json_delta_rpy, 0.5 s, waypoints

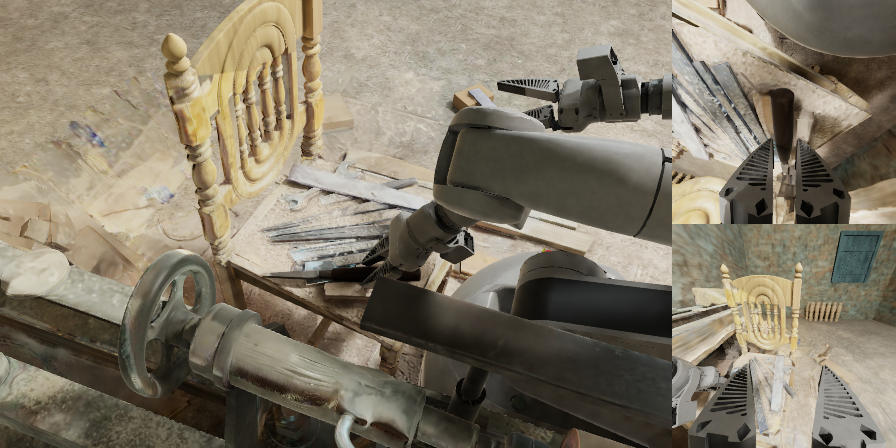R 338 -274 287, 93 -3 -36, -3 -100 1, 119. L 483 -10 45, 51 5 -86, -27 96 -11, 41. Camera 316 634 981, 22 -60 -77, -94 -34 0

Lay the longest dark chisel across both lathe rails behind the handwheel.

{"left": {"position": {"x": 3.7, "y": -23.4, "z": 64.9}, "rotation": {"roll": -0.7, "pitch": 5.3, "yaw": 1.9}, "grip": 0.29}}
